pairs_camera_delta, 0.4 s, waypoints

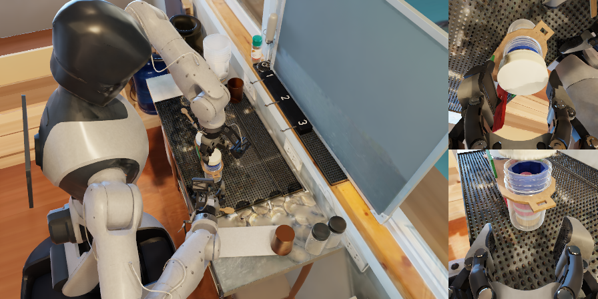R -46 117 1215, 7 -69 72, 100 6 -4, 78. L -40 18 1186, -1 62 79, -55 65 -52, 60. Camera 1082, 0 -62 -78

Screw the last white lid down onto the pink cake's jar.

R: position x=+3 y=-8 z=+11 rotation rx=+0.2 ry=+0.3 rz=+0.2 grip=+1 | L: position x=+0 y=+0 z=-1 rotation rx=-0.1 ry=+0.3 rz=+0.0 grip=-40
